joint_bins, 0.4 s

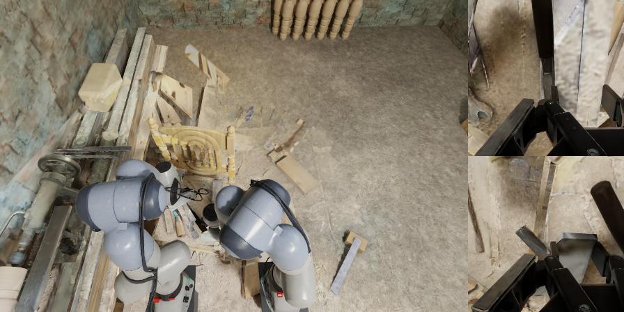R joints -94 -18 140 -159 -33 183 83, 276 52 97, 22 1 -97, 1 100 1, 42. L joints 31 6 -30 -159 1 162 -30, 369 233 127, -5 -5 -100, -52 85 -1, 50. Camera -175 -18 1357, 56 -2 -83, -4 -100 0

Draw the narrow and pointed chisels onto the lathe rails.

123 95 138 136 130 152 139 6 130 109 153 166 128 72 150 28
